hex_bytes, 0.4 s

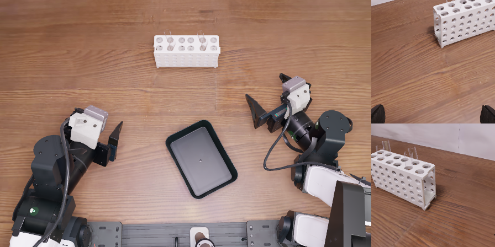R 181 755 289, -53 18 83, 85 3 53, 96. L -186 731 205, 31 47 83, 92 6 -38, 70. Camera 906, -1 97 26, 100 1 0

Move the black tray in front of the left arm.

73F8E0AAEB907D87AB0007D699A9315995C090E67A
